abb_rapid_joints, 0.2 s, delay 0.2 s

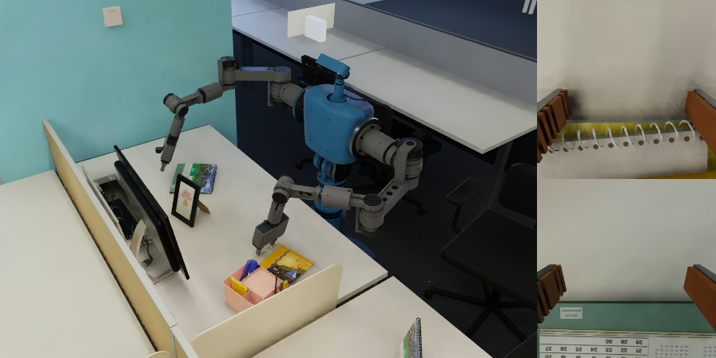R joints 1 55 -48 73 76 50, 575 -485 93, 31 -21 -93, -56 -83 0, 68. L joints 6 74 -69 -92 73 28, 454 158 16, 5 -26 -97, -98 -18 0, 67. Camera 1211 1300 1269, -46 -68 -56, -83 56 0
T_ROB_R: MoveAbsJ [0.5,55.1,-48.3,73.4,76.0,49.6], vmax, fine, tool0;
T_ROB_R: g_MoveTo 67.6;
T_ROB_L: MoveAbsJ [6.1,74.1,-68.8,-92.4,72.8,28.1], vmax, fine, tool0;
T_ROB_L: g_MoveTo 67.3;

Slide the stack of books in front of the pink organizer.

T_ROB_R: g_MoveTo 68.0;
T_ROB_L: MoveAbsJ [5.8,71.5,-73.0,-90.6,78.0,32.1], vmax, fine, tool0;
T_ROB_L: g_MoveTo 68.0;
